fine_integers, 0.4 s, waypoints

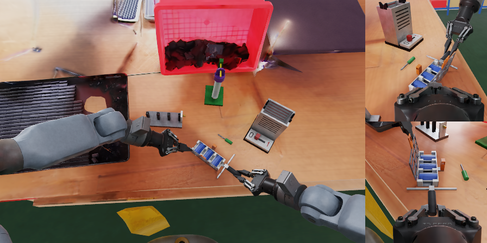R 358 -215 12, 47 53 -70, 75 -66 0, 17. L 437 -49 67, -10 -81 -58, -99 12 0, 0. Camera 155 0 901, 43 -3 -90, -5 -100 1
35831,-21468,1173,-24059,-10835,-10039,1696,43741,-4864,6725,15289,-17255,7924,0

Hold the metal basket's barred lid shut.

35831,-21468,1173,-24063,-10825,-10045,0,46709,-7116,5800,15324,-17229,7984,0
